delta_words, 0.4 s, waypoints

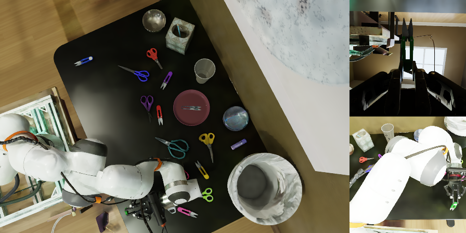R -219 1292 -264, -91 22 -34, 36 5 -93, 20. Camera 1414, -1 99 13, 100 1 0

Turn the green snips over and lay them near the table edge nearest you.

R right 18 down 31 near 11 tipnear 4 ccw 1 tipleft 3 close 20
